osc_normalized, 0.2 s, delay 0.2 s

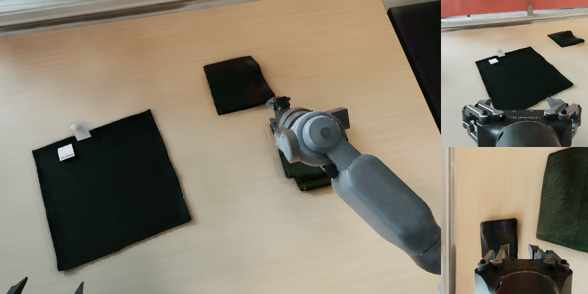R 608 -141 81, 64 5 -77, -77 -7 -64, 35. L 295 343 166, 77 -21 -60, -26 -97 1, 102. Camera 109 75 1003, 42 -8 -90, -19 -98 0

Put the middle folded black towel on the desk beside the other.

[-0.157, -0.087, 0.006, -0.003, -0.003, -0.004, 0.29, 0.000, 0.000, 0.000, 0.000, 0.000, 0.000, -1.00]
